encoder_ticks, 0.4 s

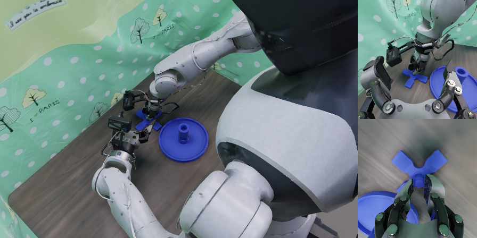R joints -6 -72 -23 -68 1 11 40, 499 -46 39, 25 23 -94, 68 -74 0, 20. L joints 76 -73 -73 -80 85 -52 21, 437 48 196, 41 -91 5, -91 -41 0, 104. Camera -23 390 1015, 35 -43 -83, -77 -63 0
1976,1232,1790,1277,2061,2175,2503,20,2910,1223,1215,1136,3010,1453,2282,104

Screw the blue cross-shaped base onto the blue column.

1983,1237,1792,1266,2062,2179,2509,0,2910,1223,1215,1136,3010,1453,2282,108
